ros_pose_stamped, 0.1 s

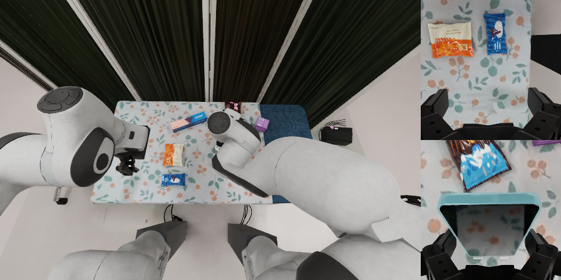R 499 -75 137, 31 -17 -94, -47 -88 0, 75. L 328 251 299, 0 -1 -100, -100 0 0, 85. Camera 166 -1 855, 40 1 -92, 4 -100 1
right_pose: {position: {x: 0.4995, y: -0.0746, z: 0.1375}, orientation: {x: 0.955, y: -0.238, z: 0.172, w: 0.045}}
right_gripper: {position: 0.0748}
left_pose: {position: {x: 0.3279, y: 0.2514, z: 0.2988}, orientation: {x: 0.708, y: -0.706, z: 0.003, w: 0.006}}
left_gripper: {position: 0.0849}

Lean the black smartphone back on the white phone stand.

right_pose: {position: {x: 0.5012, y: -0.0751, z: 0.1348}, orientation: {x: 0.955, y: -0.237, z: 0.176, w: 0.039}}
right_gripper: {position: 0.0346}
